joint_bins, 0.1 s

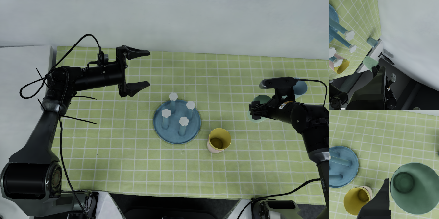R joints 4 70 -57 6 52 -10, 302 -264 219, 48 9 -87, 18 -98 -1, 75. L joints 1 86 -66 -81 63 -20, 364 105 306, 40 -87 -28, 56 0 83, 90. Camera -24 34 945, 38 1 -92, 4 -100 0

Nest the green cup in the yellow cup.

152 120 134 120 129 143 159 128 128 128 128 128 128 229
